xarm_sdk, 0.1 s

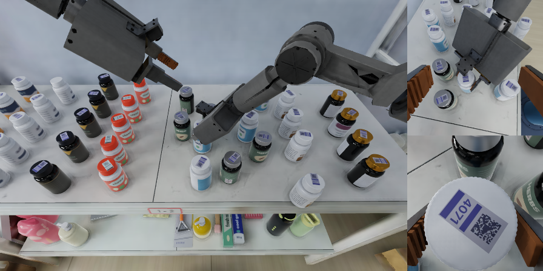R 536 7 76, 32 47 -82, 83 -56 0, 50. L 503 59 264, 14 -73 -67, -98 -19 0, 66. Base. Head 0 49. Camera 185 1 453, 66 0 -75, 0 -100 0
right.set_servo_cartesian([535.8, 6.5, 75.7, 179.7, -34.6, 55.9])
right.set_gripper_position(630)
left.set_servo_cartesian([503.2, 59.4, 263.8, 179.6, -47.7, -78.9])
left.set_gripper_position(826)
base.move(0.0, 0.0, 0.0)
head.move(0.0, 48.8)

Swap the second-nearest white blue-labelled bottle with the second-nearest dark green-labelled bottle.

right.set_servo_cartesian([535.6, 6.6, 72.3, 179.7, -34.6, 55.9])
right.set_gripper_position(783)
left.set_gripper_position(827)
head.move(0.0, 48.7)
